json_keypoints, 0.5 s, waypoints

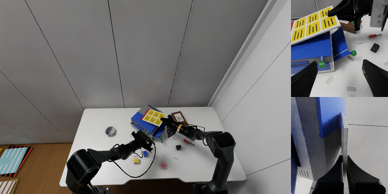R 431 -91 165, 64 72 -26, 14 22 97, 5. L 302 13 165, 61 -62 -50, -71 -70 1, 75. Camera -84 59 985, 67 -3 -74, -3 -100 2
{"right": {"points": [354.4, -178.0, 195.9, 429.4, -93.8, 153.1, 433.1, -88.5, 177.2]}, "left": {"points": [229.3, 87.6, 225.3, 268.1, -20.1, 165.6, 336.0, 46.9, 165.0]}}

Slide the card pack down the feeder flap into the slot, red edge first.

{"right": {"points": [348.9, -179.8, 237.2, 437.5, -109.0, 196.6, 443.8, -108.9, 215.6]}, "left": {"points": [229.2, 87.7, 225.5, 268.1, -19.9, 165.9, 335.8, 46.9, 165.2]}}
